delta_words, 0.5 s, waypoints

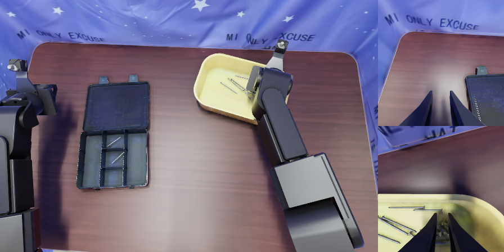R 194 686 355, 15 87 46, 95 0 -32, 15. L -390 622 315, -1 66 75, 100 1 0, 23. Camera 723, -3 95 31, 100 4 0

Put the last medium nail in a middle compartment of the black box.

R right 3 down 7 away 5 tipaway 0 open 1 L right 0 tipaway 0 open 1
